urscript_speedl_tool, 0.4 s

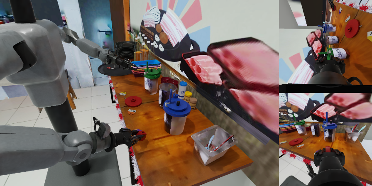R 8 524 461, 71 44 56, 62 1 -79, 26. L -23 398 991, 88 21 -42, -18 98 11, 21. Camera 590, 0 53 85, 100 1 0

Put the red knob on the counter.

speedl(in_tool([0.149, -0.154, -0.051, 0.50, -0.20, 0.38]), a=5) # right
rq_move(255) # right
speedl(in_tool([0.262, 0.050, 0.004, 0.73, 0.49, 0.23]), a=5) # left
rq_move(151) # left
